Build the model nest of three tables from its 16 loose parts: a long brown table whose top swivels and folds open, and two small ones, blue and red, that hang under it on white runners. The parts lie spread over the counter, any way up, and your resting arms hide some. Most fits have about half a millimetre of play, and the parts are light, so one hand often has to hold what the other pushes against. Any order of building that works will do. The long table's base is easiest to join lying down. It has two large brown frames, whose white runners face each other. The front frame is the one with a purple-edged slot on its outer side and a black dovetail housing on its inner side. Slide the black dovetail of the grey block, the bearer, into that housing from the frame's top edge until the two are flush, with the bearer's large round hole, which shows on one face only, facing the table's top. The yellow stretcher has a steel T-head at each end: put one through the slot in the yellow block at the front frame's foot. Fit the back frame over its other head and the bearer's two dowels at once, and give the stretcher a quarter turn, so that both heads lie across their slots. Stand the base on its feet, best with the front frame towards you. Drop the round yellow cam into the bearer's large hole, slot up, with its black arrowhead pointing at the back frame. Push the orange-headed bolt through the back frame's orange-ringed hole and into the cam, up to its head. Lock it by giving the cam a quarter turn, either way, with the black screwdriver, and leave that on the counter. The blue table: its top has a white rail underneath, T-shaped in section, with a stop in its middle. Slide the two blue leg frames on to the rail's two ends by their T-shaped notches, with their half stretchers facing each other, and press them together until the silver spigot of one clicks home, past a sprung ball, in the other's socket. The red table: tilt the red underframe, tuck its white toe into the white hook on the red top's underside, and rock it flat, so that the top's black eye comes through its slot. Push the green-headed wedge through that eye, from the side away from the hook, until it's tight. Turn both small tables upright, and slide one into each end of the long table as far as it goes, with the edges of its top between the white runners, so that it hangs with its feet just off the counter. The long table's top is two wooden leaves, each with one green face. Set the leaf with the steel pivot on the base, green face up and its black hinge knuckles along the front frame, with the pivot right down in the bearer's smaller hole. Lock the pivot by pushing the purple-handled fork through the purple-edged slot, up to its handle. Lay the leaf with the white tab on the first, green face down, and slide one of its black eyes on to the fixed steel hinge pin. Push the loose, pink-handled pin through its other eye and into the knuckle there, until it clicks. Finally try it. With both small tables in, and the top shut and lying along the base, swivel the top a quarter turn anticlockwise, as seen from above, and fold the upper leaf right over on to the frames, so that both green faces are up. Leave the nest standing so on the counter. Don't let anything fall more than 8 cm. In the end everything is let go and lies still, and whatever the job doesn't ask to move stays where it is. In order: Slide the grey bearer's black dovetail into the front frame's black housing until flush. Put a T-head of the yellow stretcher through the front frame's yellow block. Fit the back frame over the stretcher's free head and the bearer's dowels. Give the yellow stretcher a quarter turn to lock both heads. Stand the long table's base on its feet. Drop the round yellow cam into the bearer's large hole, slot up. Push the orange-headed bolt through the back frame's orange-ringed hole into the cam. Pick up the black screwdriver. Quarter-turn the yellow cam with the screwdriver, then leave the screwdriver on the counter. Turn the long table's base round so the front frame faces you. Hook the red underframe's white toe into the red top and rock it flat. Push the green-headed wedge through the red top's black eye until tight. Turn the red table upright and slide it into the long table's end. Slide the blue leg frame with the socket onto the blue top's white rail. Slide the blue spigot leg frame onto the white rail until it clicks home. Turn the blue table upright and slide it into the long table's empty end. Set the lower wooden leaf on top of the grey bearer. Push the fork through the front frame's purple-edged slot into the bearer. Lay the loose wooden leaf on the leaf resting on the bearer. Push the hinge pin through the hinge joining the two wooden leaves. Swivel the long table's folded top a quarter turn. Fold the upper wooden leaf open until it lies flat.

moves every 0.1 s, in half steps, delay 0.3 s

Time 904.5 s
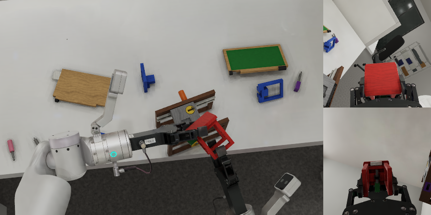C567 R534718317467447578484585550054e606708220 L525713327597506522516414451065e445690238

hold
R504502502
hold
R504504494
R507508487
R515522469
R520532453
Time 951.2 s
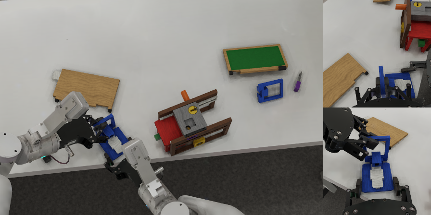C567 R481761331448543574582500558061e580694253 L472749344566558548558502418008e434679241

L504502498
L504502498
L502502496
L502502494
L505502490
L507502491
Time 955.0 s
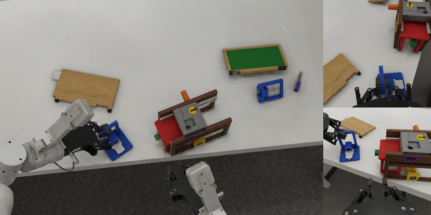C567 R515749316454542578586500551019e617691247 L475749340566558548558501418008e431679237

R575496518502508500500
R573496520502508502500
R574498522502510500500
R574498524502510500500
R570498526502508500500
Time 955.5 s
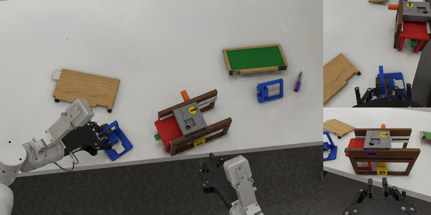C567 R534748320459540582589500545019e629686243 L475749340566558548558501418008e431679237

R570500530502508500500
R571502534502508500500e524488480
R573502534502508500500e522490480
R571506534502510500500
R569508538502510500500
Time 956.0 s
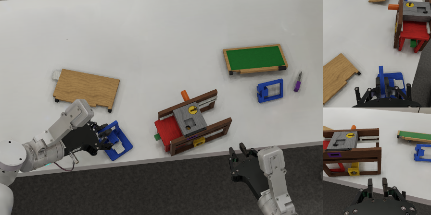C567 R551748326464539585592499539019e636681240 L475749340566558548558501418008e431679237

R565506539504508500500
R565506545504508500500
R562508549502508500500
R560504551504508500500
R552506556504508500500
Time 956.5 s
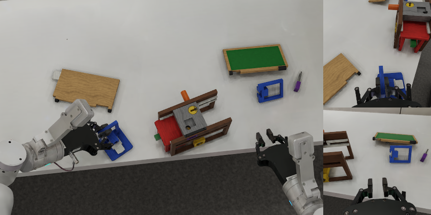C567 R568750335470537588595500532019e639679237 L475749340566558548558501418008e431679237

R543510560502506500500
R535508557504506500500
R523502538
R507506533
R503506536
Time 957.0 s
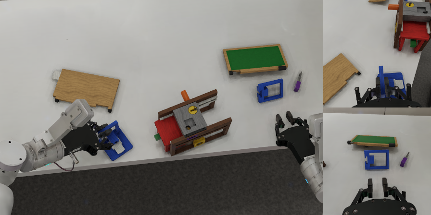C567 R581753348476536590596499526019e637680239 L475749340566558548558501418008e431679237

R503504536
R502502530
R500502524500502502500
R500502520
R501502516
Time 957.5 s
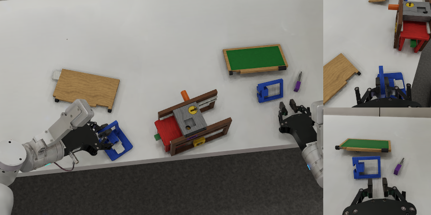C567 R584755356477535591597499525019e633682243 L475749340566558548558501418008e431679237

R501502516
R501502516
R499500516
R499498510
R500496506
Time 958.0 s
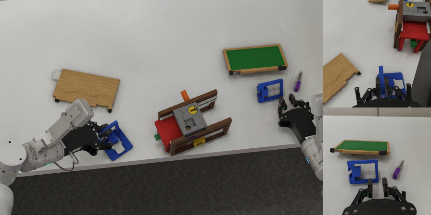C567 R584757360477535591597500525019e630684245 L475749340566558548558501418008e431679237

R500498504
R500498504
R498498502
R498496502
hold
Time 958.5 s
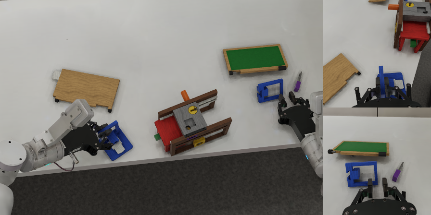C567 R584757362477535591597499524019e629684246 L475749340566558548558501418008e431679237

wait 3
R497504514
R494508524
R492508521
R493508517
R495506516
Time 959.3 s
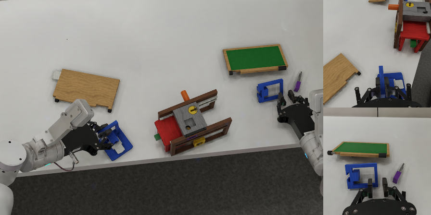C567 R584757364477535591597500524019e627685246 L475749340566558548558501418008e431679237

R497504516
R497504514500502500500
R497506514
R495504512
R497504510
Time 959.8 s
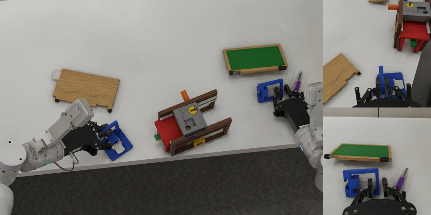C567 R583759368477535591597500524019e622686249 L475749340566558548558501418008e431679237

R500502506500500500481
R500500502500500500481
R500500500500500500491
hold
hold
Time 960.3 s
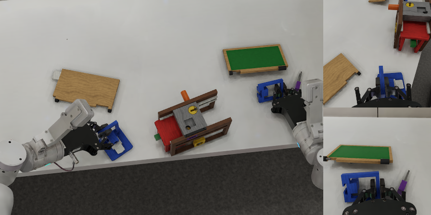C567 R582759370478535591597500523008e620686251 L475749340566558548558501418008e431679237

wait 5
R491456493500498498496
R481410486
R467388483505492492496
R455394480509486487496
R438408475512480481496
R430418470514476477496
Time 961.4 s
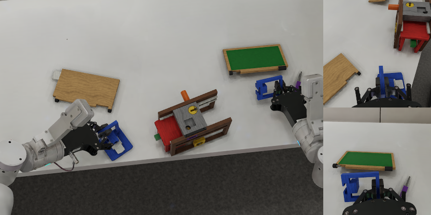C567 R579749368478536591597498525005e626682250 L475749340566558548558501418008e431679237

R428434468516476475496
R432446470516476473496
R432460470516476475496
R436464475516478477496
R461480483509486485496
